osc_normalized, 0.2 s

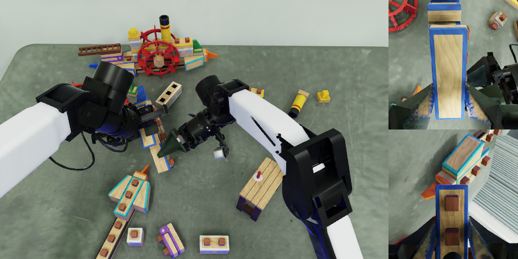R 381 64 93, -33 79 -51, -63 22 75, 31. L 392 100 161, 42 -29 -86, 14 -92 37, 31. Camera 5 -8 708, 58 0 -81, 1 -100 0

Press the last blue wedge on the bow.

[0.002, 0.000, -0.004, 0.000, 0.000, 0.000, 1.00, -0.016, 0.002, 0.021, 0.000, 0.000, 0.000, 1.00]
